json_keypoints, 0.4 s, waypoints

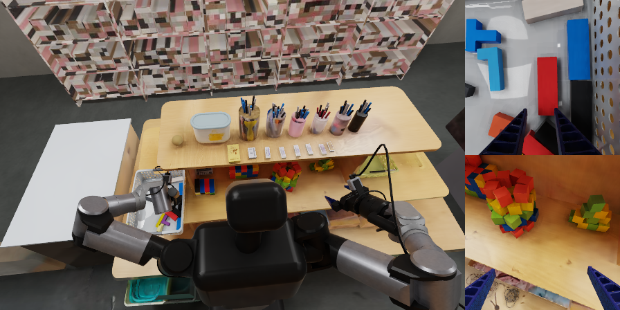R 240 -419 204, 75 30 -59, 37 -93 0, 103. L 352 324 39, 41 8 -91, -4 -99 -10, 33. Camera -180 44 1151, 57 -4 -82, -10 -100 -2
{"right": {"points": [150.3, -454.8, 275.1, 217.2, -361.6, 204.0, 262.8, -476.3, 203.7]}, "left": {"points": [302.6, 314.6, 148.3, 350.5, 297.7, 36.3, 352.5, 350.7, 41.9]}}

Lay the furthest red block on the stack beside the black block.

{"left": {"points": [303.4, 312.0, 137.7, 351.0, 289.9, 26.5, 353.1, 343.7, 29.7]}}
